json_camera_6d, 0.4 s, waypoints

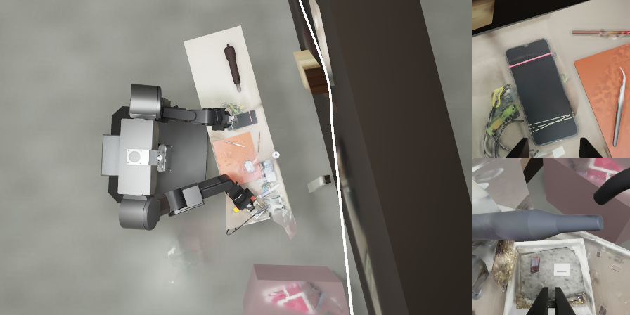R 82 250 1966, 56 58 58, -72 70 0, 4. L -32 -169 1834, 56 3 83, -5 100 0, 31. Base. Camera 2005, 3 0 -100
{"right": {"position": [0.082, 0.250, 1.966], "rotation": [0.408, 0.420, -0.811, -0.718, 0.696, -0.001], "gripper": 0.004}, "left": {"position": [-0.032, -0.169, 1.834], "rotation": [0.829, 0.039, -0.559, -0.047, 0.999, -0.001], "gripper": 0.031}, "base": [0.000, 0.000, 0.000]}

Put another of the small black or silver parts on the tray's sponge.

{"right": {"position": [0.088, 0.257, 1.975], "rotation": [0.410, 0.418, -0.811, -0.719, 0.695, -0.006], "gripper": 0.000}, "left": {"position": [-0.032, -0.169, 1.834], "rotation": [0.829, 0.038, -0.559, -0.047, 0.999, -0.002], "gripper": 0.032}, "base": [0.000, 0.000, 0.000]}
